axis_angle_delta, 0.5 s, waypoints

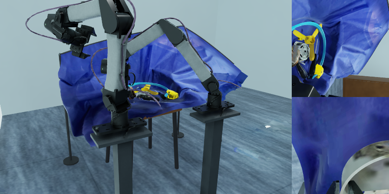R 259 122 36, 1 7 -100, 98 -19 -1, 7. L 335 231 315, 57 -75 -33, 4 -38 93, 89. Camera -790 529 421, 85 -44 -30, -46 -89 0

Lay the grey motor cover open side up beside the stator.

right position: -0.5 -1.3 -1.0; rotation: -0.97 0.22 -0.06 4.7; gripper: 3.3
left rotation: -0.86 -0.51 -0.06 0.5; gripper: 9.0
